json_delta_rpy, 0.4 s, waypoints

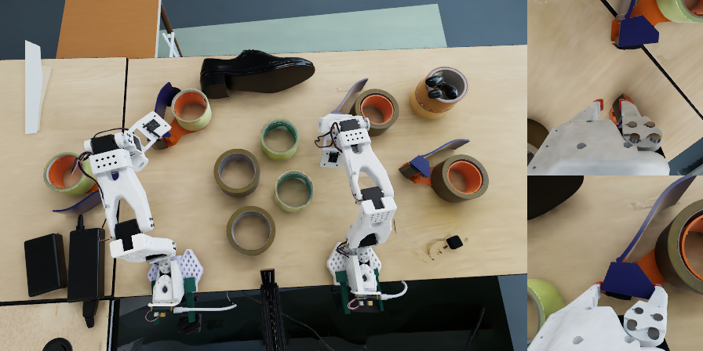R 298 -169 45, 45 -1 -89, -11 -99 -4, 53. L 221 254 102, 18 7 -98, 68 71 17, 17. Camera 6 14 696, 26 -3 -96, -5 -100 2

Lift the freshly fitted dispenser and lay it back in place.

{"right": {"position": {"x": -1.3, "y": -0.6, "z": -3.1}, "rotation": {"roll": -0.1, "pitch": 0.2, "yaw": 0.0}, "grip": 0.10}, "left": {"position": {"x": -3.5, "y": 2.0, "z": -2.3}, "grip": 0.16}}
